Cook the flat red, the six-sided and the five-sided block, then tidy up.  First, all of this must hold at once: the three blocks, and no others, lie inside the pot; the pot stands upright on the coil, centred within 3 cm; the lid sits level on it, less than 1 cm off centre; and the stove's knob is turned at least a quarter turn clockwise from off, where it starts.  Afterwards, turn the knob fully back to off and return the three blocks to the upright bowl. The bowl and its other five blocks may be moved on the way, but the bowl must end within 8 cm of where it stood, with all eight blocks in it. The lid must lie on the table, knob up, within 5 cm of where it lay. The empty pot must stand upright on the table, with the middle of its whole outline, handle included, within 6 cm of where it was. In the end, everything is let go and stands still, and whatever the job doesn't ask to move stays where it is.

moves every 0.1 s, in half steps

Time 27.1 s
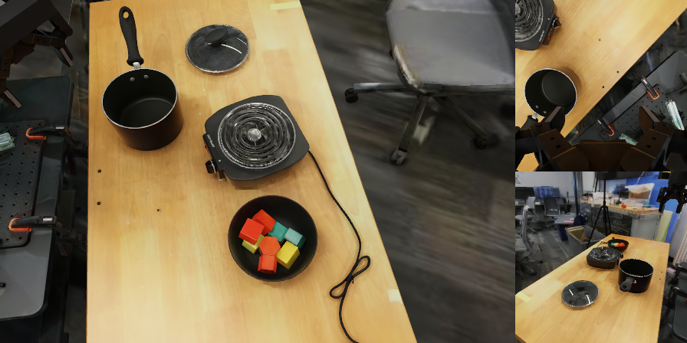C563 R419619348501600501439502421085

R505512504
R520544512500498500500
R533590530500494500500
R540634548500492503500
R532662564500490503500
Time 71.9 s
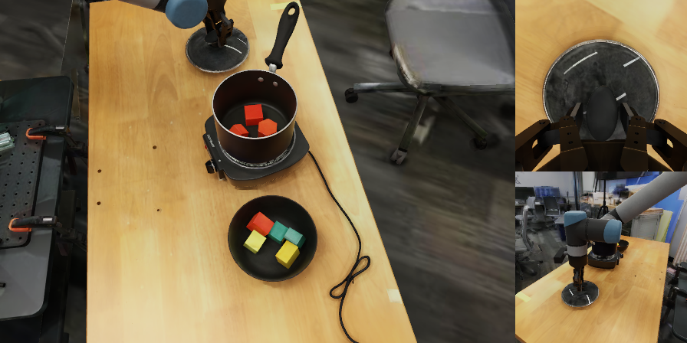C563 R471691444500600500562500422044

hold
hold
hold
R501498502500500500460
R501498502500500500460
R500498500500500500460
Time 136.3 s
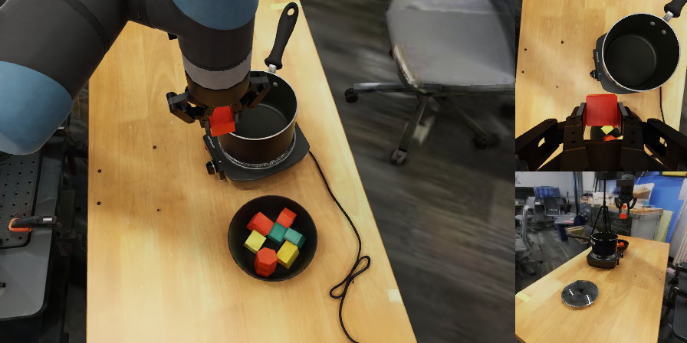C563 R486634335492598520595502531034

R560680401502482503490
R543708393504480502490
R526716394504478502490
R519688410504482502490
R500610452502490503490
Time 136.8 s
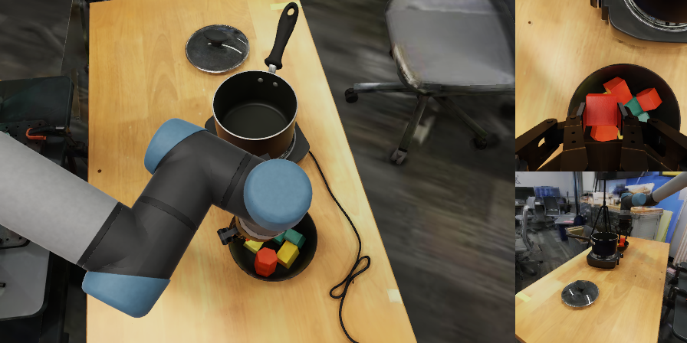C563 R494677312488597520589502545034

R496544485
R497534490
R498506501
R498506501
R498506501
R497506502
R498506501
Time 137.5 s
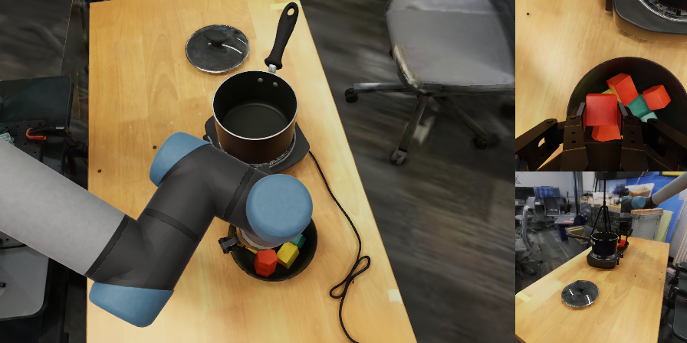C563 R494681310487597520589502546034

R498504501
hold
hold
hold
R503512500
R506536498
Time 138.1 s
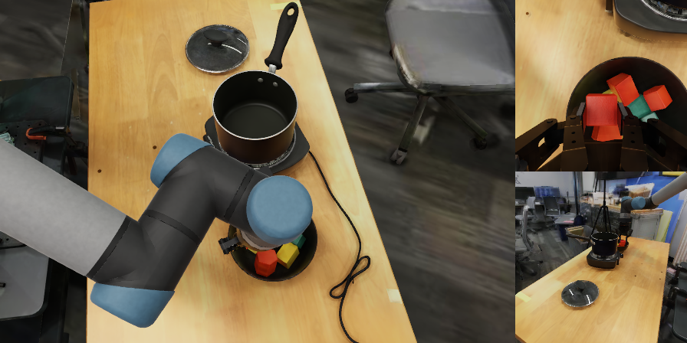C563 R494683310487597520589502546034

R505546496
R502530499
R500510500
hold
hold
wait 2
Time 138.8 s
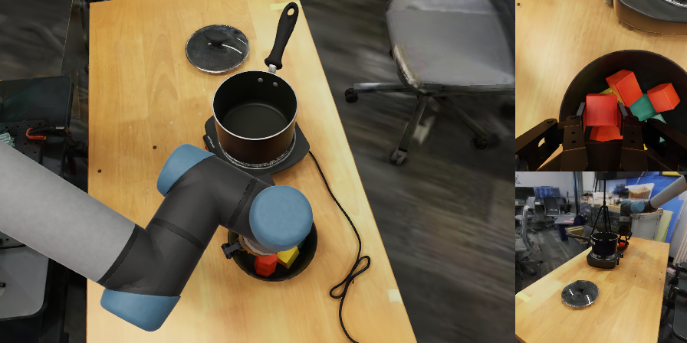C563 R495688310487597521589502546034

R500500500500500500514
R500500500500500500510
R500500500500500500510
R500500500500500500507
hold
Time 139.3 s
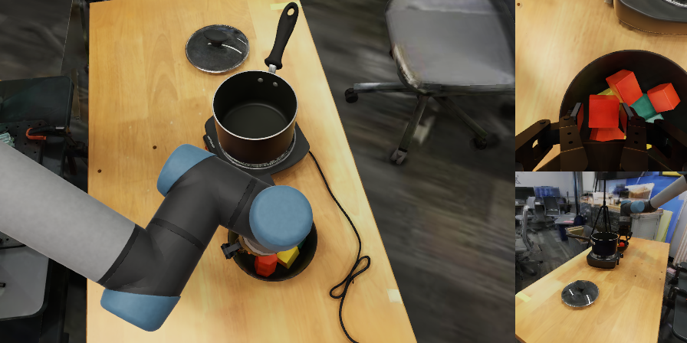C563 R495688310487597521589502546044

hold
hold
R505452532496500498500
R508344605486500495500
R497250672478502492500
R494312629482502493500
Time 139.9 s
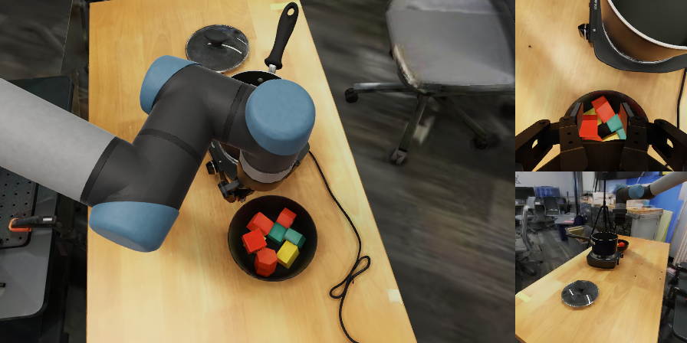C563 R495661329489599513589504546044

R483372589489502493500
R490448533
R492458526
R500494500
R500496500
R500496500
R500496500
R500496500
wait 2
R483500531495500496500
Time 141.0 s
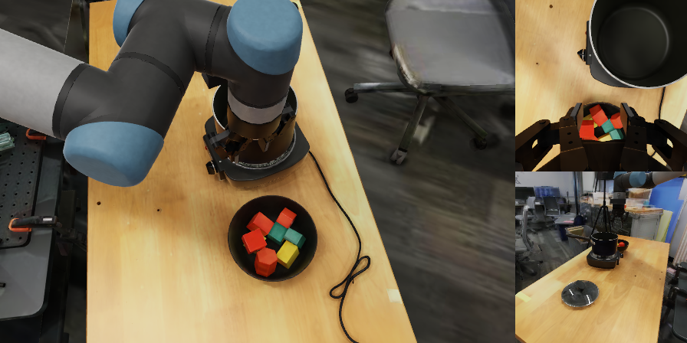C563 R493650337492599509589503545044

R443506593488502491500
R404514643482504486500
R404514628485504487500
R447508566493502491500
R485502517
